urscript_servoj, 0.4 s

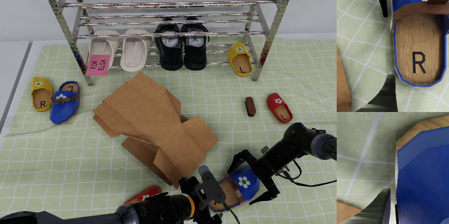R joints 2 105 -49 38 61 42, 224 -174 27, -28 53 -80, -90 -43 2, 99. L joints -66 96 -47 9 7 -9, 173 -64 71, 27 -56 -78, -90 -43 0, 80. Camera 6 50 777, 54 -2 -84, -3 -100 0
servoj([0.0386, 1.8269, -0.8484, 0.6607, 1.0595, 0.7361]) # right
rq_move(1) # right
servoj([-1.1589, 1.6700, -0.8235, 0.1527, 0.1183, -0.1588]) # left
rq_move(52) # left

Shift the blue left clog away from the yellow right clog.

servoj([0.0451, 1.8233, -0.8297, 0.6718, 1.0313, 0.7324]) # right
rq_move(104) # right
